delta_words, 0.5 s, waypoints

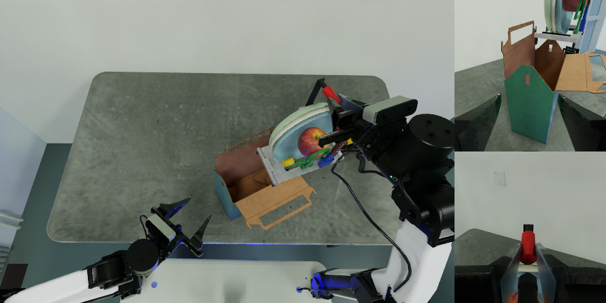R 219 415 315, -35 23 91, 94 0 35, 18. L -66 680 165, 63 21 74, 76 0 -65, 69. Camera 959, 1 90 44, 100 -2 0

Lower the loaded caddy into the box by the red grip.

R left 90 down 2 near 16 tipaway 1 ccw 6 close 18 L right 0 open 1
